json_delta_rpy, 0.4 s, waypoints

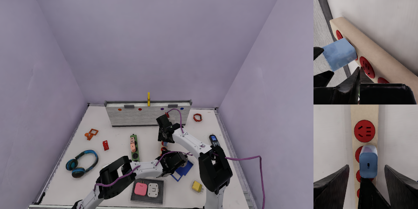R 398 -100 91, 51 -3 -86, -11 -99 -4, 52. L 348 -96 47, 81 -13 -58, -57 9 -82, 0. Camera -46 -24 880, 69 -1 -72, 1 -100 3

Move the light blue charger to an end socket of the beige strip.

{"right": {"position": {"x": -0.3, "y": -1.3, "z": -22.2}, "rotation": {"roll": -1.6, "pitch": 2.1, "yaw": 0.0}}, "left": {"position": {"x": 2.5, "y": 1.8, "z": -8.2}, "rotation": {"roll": 0.7, "pitch": 0.4, "yaw": -1.1}}}
